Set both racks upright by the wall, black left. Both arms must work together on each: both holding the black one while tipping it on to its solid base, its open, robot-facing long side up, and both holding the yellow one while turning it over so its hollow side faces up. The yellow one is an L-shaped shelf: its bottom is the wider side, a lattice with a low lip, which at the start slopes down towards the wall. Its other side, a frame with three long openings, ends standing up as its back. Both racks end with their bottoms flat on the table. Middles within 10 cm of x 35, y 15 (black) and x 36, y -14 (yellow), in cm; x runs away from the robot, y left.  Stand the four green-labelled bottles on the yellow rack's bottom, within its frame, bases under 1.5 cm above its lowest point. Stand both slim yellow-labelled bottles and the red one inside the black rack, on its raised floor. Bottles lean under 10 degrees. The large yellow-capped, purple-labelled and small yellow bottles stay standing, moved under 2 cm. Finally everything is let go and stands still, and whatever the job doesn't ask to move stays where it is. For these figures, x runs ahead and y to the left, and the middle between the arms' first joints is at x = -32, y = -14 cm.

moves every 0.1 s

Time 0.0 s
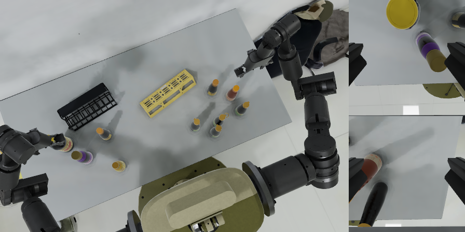C580 R576844360502600501592498539078e615806330 L384819278502600499593498538078e366785238

L507498507502504499500e502498503
L524490525506514496500e506492512
L544481545512524494500e511486521
L558472555516530493500e515481526
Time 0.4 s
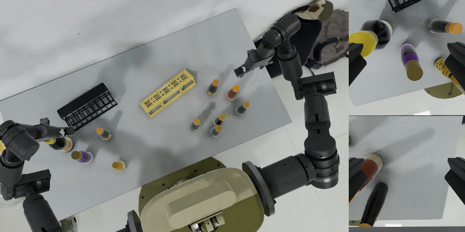C580 R576844360501600501592498539078e615806330 L397813291510599511599488512078e369782243

L562467554517532494500e517478526
L555469543514527496500e515480522
L537479525509517498500e510486514
L515491509504506499500e504494506
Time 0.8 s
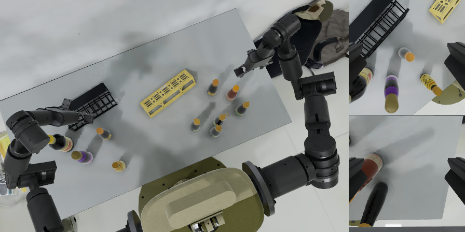C580 R576844360501600501592498539078e615806330 L416803307522595523596484477078e374775250

L503498501
L500499499
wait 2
L502502500499501500500e501500501
L508507504499503498500e503504501
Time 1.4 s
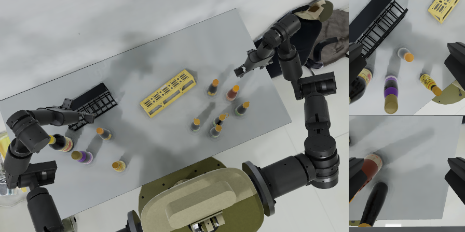C580 R576844360501600501592498539078e615806330 L417804307523595522596483476078e375776250

L516514510500506496500e506510502
L523521515500509494500e508515502
L529527519501511492500e511519502
L533532522501512490500e513523501
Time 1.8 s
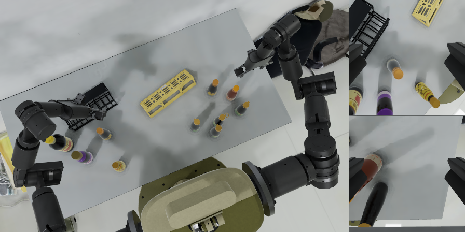C580 R576844360501600501592498539078e615806330 L428813314535592519588474461078e379782251

L535537524502512489500e515525501
L536542524503512490500e516527499
L536546523504511490500e518527499
L535549522505510491500e519528497
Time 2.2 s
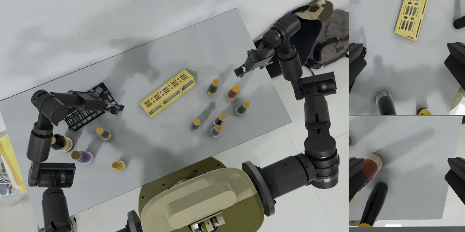C580 R576844360501600501592498539078e615806330 L443831324552584516575465444078e386793251

L533551520506510492500e519527496
L531551517507509493500e519525495
L528551513506507494500e518524494
L525548509506506496500e518521495
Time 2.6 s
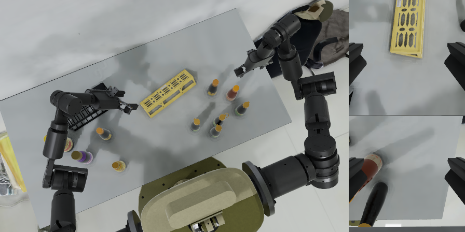C580 R576844360501600501592498539078e615806330 L455853331561577517563465431078e393803249

L521542506505505497500e516518495
L517535503504504498500e513513496
L512526501503503499500e509510496
L507516500e505506498
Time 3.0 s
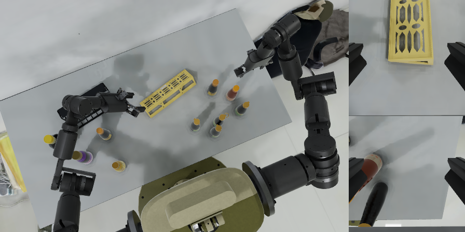C580 R576844360501600501592498539078e615806330 L461866332564575518559467426078e398809247

L503506501e502502499
hold
hold
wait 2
R496500502499496504500 L504504499501501500500
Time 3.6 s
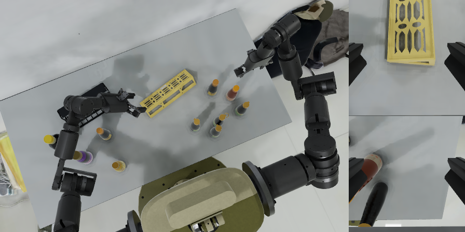C580 R575844360500600501591499541078e615805330 L462868332564575518558468425078e399809247

R491500504498492509500 L508508499502501500500
R494500503498494507500 L506507499
R494500503498494506500e515493502 L506508498
R491500505497492508500e517492503 L508509499501500500500
